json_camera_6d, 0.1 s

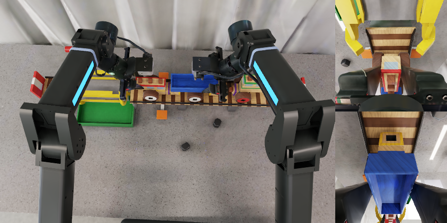R 118 -89 778, -48 29 83, -2 94 -34, 52. L -86 -92 791, 52 31 80, 5 -94 33, 31. Camera 845, -1 -33 -94
{"right": {"position": [0.118, -0.089, 0.778], "rotation": [0.877, 0.182, 0.446, -0.023, 0.941, -0.339], "gripper": 0.052}, "left": {"position": [-0.086, -0.092, 0.791], "rotation": [-0.850, 0.137, 0.508, 0.046, -0.942, 0.331], "gripper": 0.031}}

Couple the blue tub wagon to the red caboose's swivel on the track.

{"right": {"position": [0.118, -0.089, 0.778], "rotation": [0.876, 0.182, 0.447, -0.023, 0.941, -0.338], "gripper": 0.017}, "left": {"position": [-0.086, -0.091, 0.791], "rotation": [-0.850, 0.137, 0.509, 0.046, -0.943, 0.330], "gripper": 0.000}}
